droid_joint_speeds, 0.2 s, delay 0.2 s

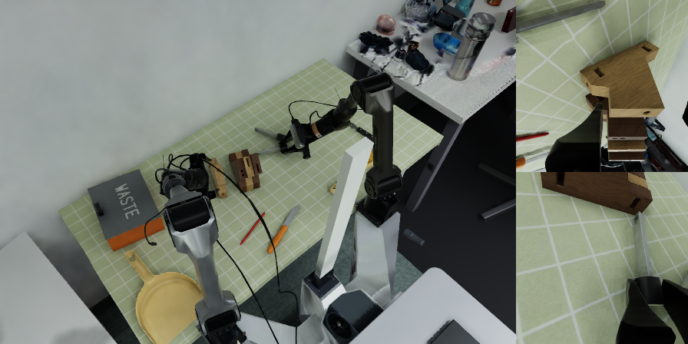R joints -17 114 -41 -86 -45 3, 365 -247 23, 50 57 -65, 87 -37 34, 28. L joints -18 106 -63 -66 38 -25, 372 55 108, 26 -67 -70, 76 -30 58, 86. Camera -321 443 1147, 47 -39 -79, -64 -77 0

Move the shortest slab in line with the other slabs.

[0.00, 0.00, 0.00, 0.00, 0.00, 0.00, 0.84, -0.12, 0.14, -0.04, -0.14, -0.11, 0.09, 0.13]
